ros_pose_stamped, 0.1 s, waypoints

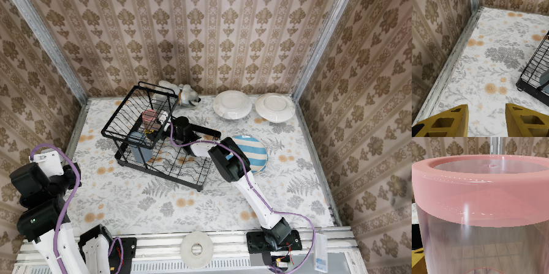R 497 179 98, 44 90 -4, 90 -44 0, 75. L 197 385 270, 80 25 -55, 30 -95 0, 30. Camera -136 -34 924, 56 -3 -83, -4 -100 1
right_pose: {position: {x: 0.4972, y: 0.1787, z: 0.0984}, orientation: {x: -0.614, y: -0.381, z: -0.587, w: 0.365}}
right_gripper: {position: 0.0746}
left_pose: {position: {x: 0.1972, y: 0.3855, z: 0.2697}, orientation: {x: -0.870, y: -0.134, z: -0.468, w: 0.071}}
left_gripper: {position: 0.0299}

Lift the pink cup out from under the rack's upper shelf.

right_pose: {position: {x: 0.4770, y: 0.1504, z: 0.1384}, orientation: {x: -0.630, y: -0.383, z: -0.573, w: 0.358}}
right_gripper: {position: 0.0332}
left_pose: {position: {x: 0.1974, y: 0.3852, z: 0.2697}, orientation: {x: -0.870, y: -0.130, z: -0.471, w: 0.068}}
left_gripper: {position: 0.0298}
